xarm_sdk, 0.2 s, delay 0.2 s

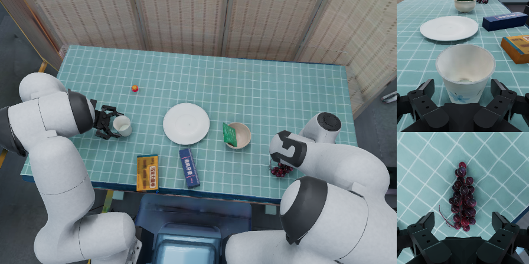R 351 -397 108, -1 0 -100, -77 -63 1, 85. L 468 315 39, 0 -86 -50, -100 0 0, 85. Camera -28 -44 1160, 40 2 -91, 7 -100 1
right.set_servo_cartesian([351.3, -396.8, 107.6, 179.6, 0.2, -50.6])
right.set_gripper_position(848)
left.set_servo_cartesian([468.1, 315.1, 39.3, 179.9, -59.8, -89.9])
left.set_gripper_position(847)

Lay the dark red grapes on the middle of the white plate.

right.set_servo_cartesian([350.3, -396.7, 60.3, 179.9, 0.3, -49.7])
right.set_gripper_position(850)
left.set_servo_cartesian([466.7, 357.0, 68.2, 179.8, -59.1, -89.8])
